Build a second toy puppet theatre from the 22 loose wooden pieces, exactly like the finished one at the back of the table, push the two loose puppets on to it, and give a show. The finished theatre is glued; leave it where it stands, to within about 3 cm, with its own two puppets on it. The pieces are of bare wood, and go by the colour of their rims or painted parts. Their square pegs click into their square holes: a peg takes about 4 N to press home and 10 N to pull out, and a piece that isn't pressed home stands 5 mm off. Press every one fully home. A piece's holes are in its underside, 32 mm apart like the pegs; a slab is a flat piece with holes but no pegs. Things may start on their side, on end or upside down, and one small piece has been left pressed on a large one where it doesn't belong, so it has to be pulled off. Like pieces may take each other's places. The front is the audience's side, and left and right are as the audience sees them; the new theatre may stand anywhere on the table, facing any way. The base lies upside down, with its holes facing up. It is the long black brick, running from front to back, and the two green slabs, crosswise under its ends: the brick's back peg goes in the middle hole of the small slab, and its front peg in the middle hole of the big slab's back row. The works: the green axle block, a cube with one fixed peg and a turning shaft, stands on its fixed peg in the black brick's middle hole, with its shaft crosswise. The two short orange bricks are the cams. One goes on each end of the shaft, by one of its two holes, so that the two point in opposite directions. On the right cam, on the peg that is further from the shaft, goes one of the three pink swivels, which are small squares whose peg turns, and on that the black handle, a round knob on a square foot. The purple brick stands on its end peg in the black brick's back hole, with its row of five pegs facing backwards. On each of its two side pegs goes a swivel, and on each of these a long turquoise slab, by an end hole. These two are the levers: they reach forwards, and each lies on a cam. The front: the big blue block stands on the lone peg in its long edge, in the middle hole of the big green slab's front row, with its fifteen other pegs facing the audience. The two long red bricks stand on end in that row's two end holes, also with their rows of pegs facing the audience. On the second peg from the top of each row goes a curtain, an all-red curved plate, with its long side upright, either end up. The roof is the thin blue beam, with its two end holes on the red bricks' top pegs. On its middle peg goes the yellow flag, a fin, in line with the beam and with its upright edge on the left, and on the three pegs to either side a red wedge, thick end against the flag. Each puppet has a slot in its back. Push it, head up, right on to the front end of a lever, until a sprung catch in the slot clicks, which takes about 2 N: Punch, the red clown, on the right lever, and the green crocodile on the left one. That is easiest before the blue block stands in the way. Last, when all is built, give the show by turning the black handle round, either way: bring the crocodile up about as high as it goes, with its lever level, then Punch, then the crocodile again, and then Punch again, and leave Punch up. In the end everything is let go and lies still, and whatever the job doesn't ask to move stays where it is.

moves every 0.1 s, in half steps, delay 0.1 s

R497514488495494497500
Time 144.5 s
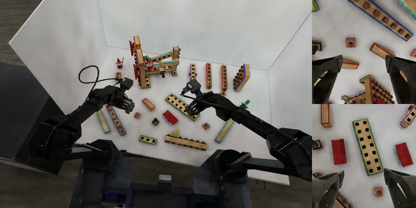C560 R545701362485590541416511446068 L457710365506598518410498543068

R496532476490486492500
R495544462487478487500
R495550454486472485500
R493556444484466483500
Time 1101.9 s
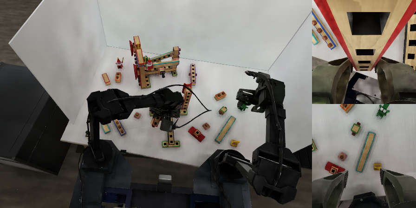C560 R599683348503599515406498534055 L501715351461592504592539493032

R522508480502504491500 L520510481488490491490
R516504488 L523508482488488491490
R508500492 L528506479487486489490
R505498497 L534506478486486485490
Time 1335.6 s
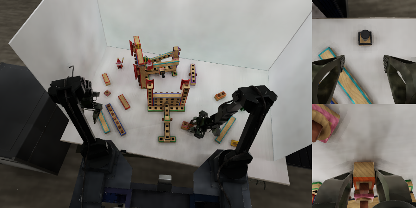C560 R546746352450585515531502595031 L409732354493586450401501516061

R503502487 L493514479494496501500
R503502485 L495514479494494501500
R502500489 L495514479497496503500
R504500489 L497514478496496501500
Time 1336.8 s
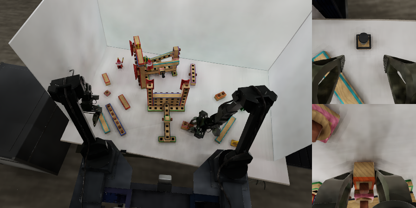C560 R546746352450585515531502595031 L407736352493586449401500514061

R503502487 L498506484
R503502487 L498506484
R504500489 L498506482
R502500489 L499504486
R502500489 L498504484
R504500489 L498504484
R502500489 L498504484
R502500491 L498506484
R501500487 L498504484
R504500489 L496504484
R504500489 L497502486
R504500489 L496504484
R503502487 L498504484
R502500489 L496504484
R502500489 L498504484
R503502487 L498504484
R501500487 L498504484
R503502487 L496504484
R504500489 L496504484
R502500489 L499504488
R503500487 L500502490
R504500489 L500502490
R503500487 L497504488
R502500489 L498510482498498499500
R501500487 L498518474
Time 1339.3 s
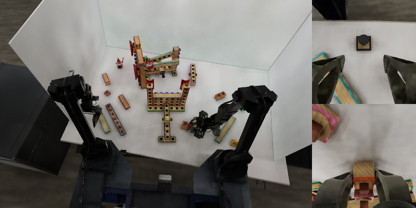C560 R546746352450585515531502595031 L407736351493585449401500514061

R502500489 L498520472497498497500
R503500487 L498520474
R501502487 L498522476
R501502487 L499522478
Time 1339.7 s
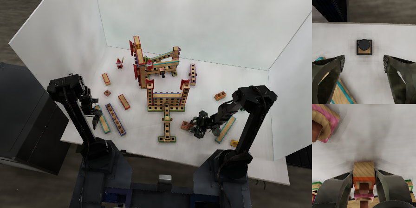C560 R546746352450585515531502595031 L407739348495586449401501513061

R502500489 L498514484
R503500487 L498514484
R503500487 L500514484
R503502487 L499516480
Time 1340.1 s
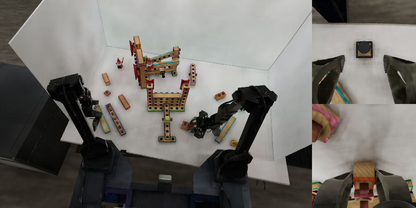C560 R546746352450585515531502595031 L407741346495586449401502513061

R502500489 L500514482
R502500491 L498514484
R503500487 L498514484
R502500489 L498512482
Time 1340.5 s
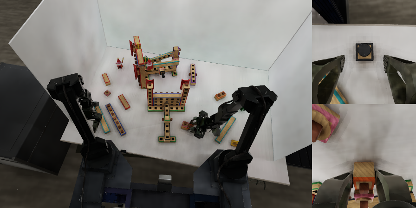C560 R546746352450585515531502595031 L407743345494586449401502514061

R501500487 L500512484498496500500
R501502487 L500512484
R503502487 L502514481
R501500487 L500512482
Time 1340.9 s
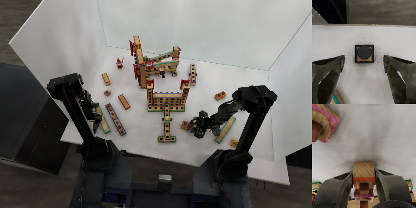C560 R546746352450585515531502595031 L407745344495586449401501513061

R502500489 L500508484
R504500489 L499510486
R504500489 L498510482
R502500489 L500512484
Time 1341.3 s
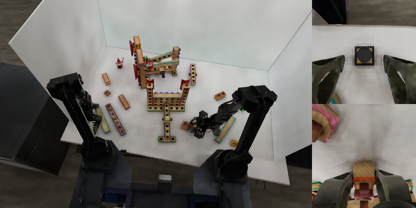C560 R546746352450585515531502595031 L406746343495586449401501513061

R503502487 L500510484
R501500487 L501506485
R502500489 L501504487
R504500489 L501502487
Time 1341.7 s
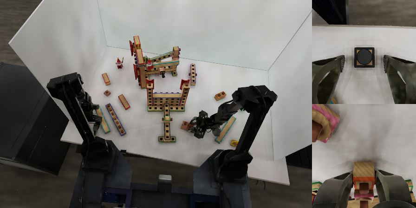C560 R546746352450585515531502595031 L406747343495586449401501513061

R501500487 L501504487
R502498491 L501502487
R502500489 L501502487
R503502487 L502502489
R501500487 L502502489
R501500487 L501502487
R502500489 L501502487
R504500489 L501502487
R504500489 L500502492
R502500489 L502502491
R503500487 L501502494
R502500491 L501502494
R502500489 L500502492
R504500489 L501502494
R502502489 L502502491
R504500491 L501500494
R501500487 L503502493
R502502489 L501502494
R504500489 L501502494
R501500487 L501500496
R504500489 L501500494
R503500487 L501500494
R502500489 L500500502
R504500489 L499500504502500500500
R502500489 L499500506
R502500489 L500498510
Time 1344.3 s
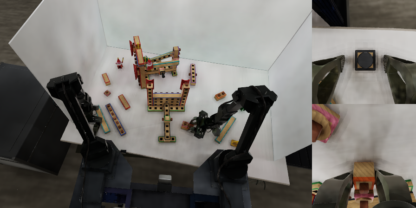C560 R546746352450585515531502595031 L407748342495585448401502512061

R502500489 L499498515504502501500
R501500487 L498496519
R503500487 L497496515
R502500489 L497496515
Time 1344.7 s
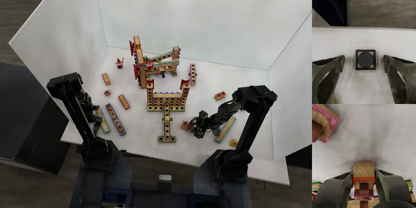C560 R546746352450585515531502595031 L407748342495585448401502512061

R503500487 L499498513
R504500489 L497498515
R503502487 L497498513
R501500487 L499498513
R504500489 L497496513
R504500489 L499498513
R502500491 L499498513
R502500491 L498498511
R502500489 L499496513
R501500487 L499498513
R501500487 L499496513
R502500489 L497498513
R503502487 L499496513
R503500487 L499496513
R503502485 L499498513
R501500487 L498498511
R502500489 L497496513
R504500489 L499496513
R504500491 L499498513
R501500487 L498498511
R501500487 L498498511
R503500487 L498498511
R501500487 L499496513
R504500489 L498496511502504501460
R502500489 L498498509502502500460
R502500489 L498496511504502501460
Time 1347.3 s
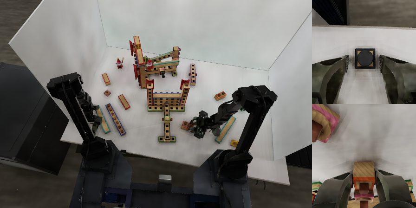C560 R546746352450585515531502595031 L407748342495586449401501512039

R502500489 L496496511504502501470
R501500487 L498496511502502501470
R502500489 L498496511504502501470
R502500491 L498496511
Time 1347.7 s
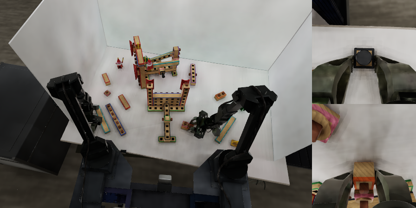C560 R546746352450585515531502595031 L407748342495586449401501512031

R504500489 L498498511
R502500489 L498498511
R502500489 L498496511
R502500489 L496496511
R504500489 L498496511
R502500489 L498498511
R504502489 L498498511
R501502487 L497496513
R503500487 L498498511
R502500489 L496496511
R502500491 L498496511
R504500489 L498496511
R504500489 L500498508
R502500489 L498496511
R504500489 L496496511
R502500489 L498496509
R502500491 L498498511
R503500487 L498496511
R502500489 L498496511
R502500489 L499498513
R502500489 L498498511
R501500487 L496496511
R504500489 L498498511
R504500489 L498496511
R503500487 L498480511
R503500487 L500464510
R502500489 L504442509504498501490
R501500487 L508428506504494499490
R503502487 L524418505508486498490
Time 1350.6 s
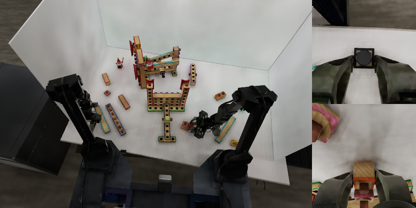C560 R546746352450585515531502595031 L407741344495587450401501511031

R504500489 L534412506512476497490
R501500487 L552410512515468494490
R503500487 L564408518519466494490
R501500487 L554432520515474494490
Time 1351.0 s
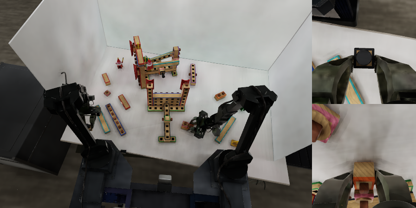C560 R546746352450585515531502595031 L413726345505590456400503495031

R502500489 L540460521512484497490
R502500489 L530478522508488498490
R504500489 L527480527508490498490
R501500487 L525480527510490500490
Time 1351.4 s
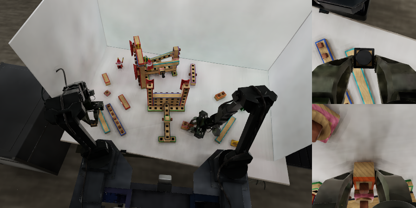C560 R546746352450585515531502595031 L420719347511592462402505483031

R502500489 L524480531510492500490
R504500489 L522478534512492499490
R503500487 L517482527510494500490
R502500489 L519486526508494500490
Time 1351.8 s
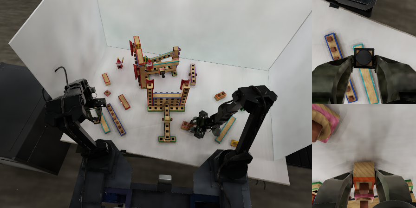C560 R546746352450585515531502595031 L424717350514593466403507477031

R502500489 L523486528508492500490
R502500489 L526484533508492500490
R502500489 L528484532508492500490
R502500489 L528484532510492500490
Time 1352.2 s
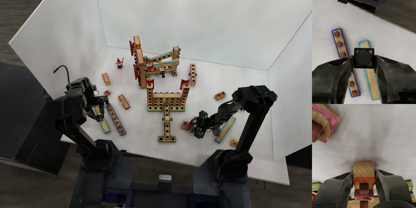C560 R546746352450585515531502595031 L428715353516594469404507472031

R503500487 L526484533510492500490
R502500489 L526484533510492500490
R503500487 L524484531508494500490
R503502487 L523486529508494500490
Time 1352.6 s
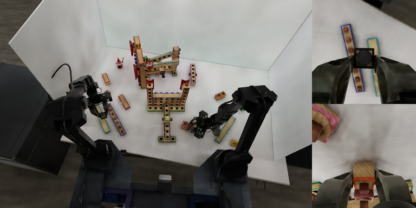C560 R546746352450585515531502595031 L433714356518595473406508466031

R504500489 L527486529508494498490
R501500487 L530484530508492498490
R502500489 L532486532508492498490
R502500489 L532484532510492498490
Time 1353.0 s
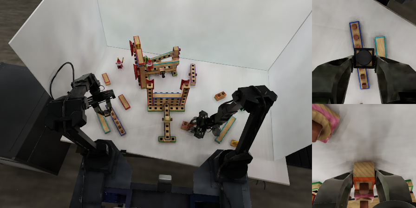C560 R546746352450585515531502595031 L437713358520595475408510461031

R501500487 L531484534510492498490
R503500487 L532484532510492498490
R501500487 L527486529508494500490
R501500487 L529486526508494498490
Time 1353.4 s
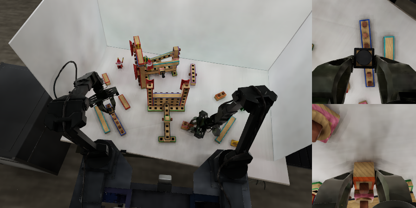C560 R546746352450585515531502595031 L442711361523595479411511456031

R501500487 L529486528508494498490
R502500489 L533486527505492497490
R504500489 L535486527505492497490
R503502487 L535488527505492497490
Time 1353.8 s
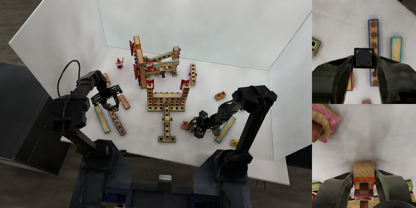C560 R546746352450585515531502595031 L447710364525595481413513452031

R502500491 L535490527505494497490
R504500489 L535490527505492497490
R502500489 L528492522503494497490
R504502489 L532490521503494497490
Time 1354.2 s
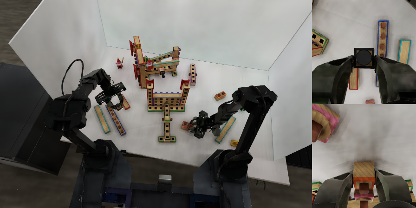C560 R546746352450585515531502595031 L452709366527595484417515447031

R501500487 L534490521503494497490
R503500487 L536490520503494497490
R501500487 L536490522503492497490
R501500487 L538488520503492495490
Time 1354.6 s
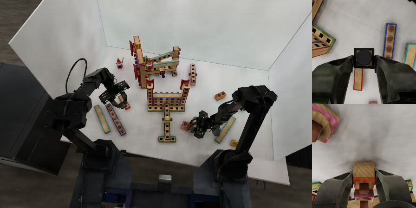C560 R546746352450585515531502595031 L457708367529594485419516443031

R502500489 L538490520503492495490
R504500489 L538488522503494495490
R502500489 L531492519503494497490
R503500487 L533490519503494497490
